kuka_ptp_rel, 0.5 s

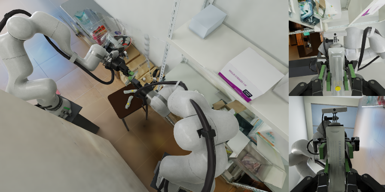R joints 6 17 37 -141 146 115 -89, 371 46 1016, 29 96 1, 9 -1 -100, 31. L joints 40 42 -66 -133 -82 128 72, 402 47 1019, -14 -99 1, -9 2 100, 48. Camera -24 -264 1938, 33 17 -93, 46 -89 0

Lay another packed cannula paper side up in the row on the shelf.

R: PTP_REL {A1 -4.11, A2 -5.20, A3 -0.29, A4 -3.49, A5 -8.12, A6 3.97, A7 10.54}
R: GRIP(0.4)
L: PTP_REL {A1 0.58, A2 -3.71, A3 0.15, A4 -1.31, A5 0.36, A6 1.79, A7 -5.23}
L: GRIP(48.3)
